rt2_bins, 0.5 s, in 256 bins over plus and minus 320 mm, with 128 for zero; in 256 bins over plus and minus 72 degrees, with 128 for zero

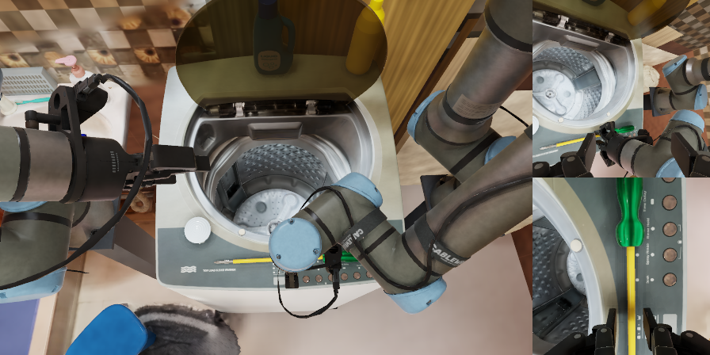R -114 -37 6, 12 -4 -99, -99 -1 -12, 31. L -51 121 353, 29 -64 -71, -8 -75 65, 78. Camera -274 5 824, 40 1 -92, -3 -100 -2

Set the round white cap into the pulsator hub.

0 130 129 131 130 130 121 162 128 128 128 128 128 128 29
